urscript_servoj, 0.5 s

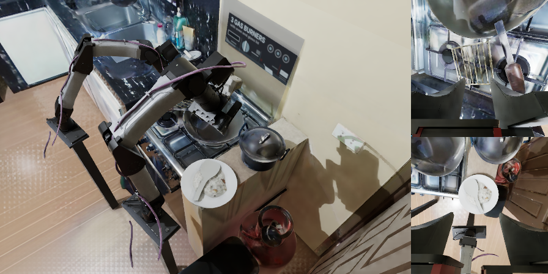R joints -12 84 111 -87 -4 -10, 273 -359 322, 51 -3 -86, -2 -100 2, 87. L joints -26 127 111 -45 20 62, 471 49 103, 26 -51 -82, -96 -2 -30, 48. Camera -155 -727 926, 47 44 -77, 69 -73 0
servoj([-0.2046, 1.4709, 1.9446, -1.5138, -0.0776, -0.1691]) # right
rq_move(0) # right
servoj([-0.4515, 2.2236, 1.9454, -0.7814, 0.3536, 1.0857]) # left
rq_move(116) # left

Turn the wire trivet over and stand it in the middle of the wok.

servoj([-0.2872, 2.3753, 2.1213, -0.7821, 0.7067, 0.9822]) # left
rq_move(100) # left
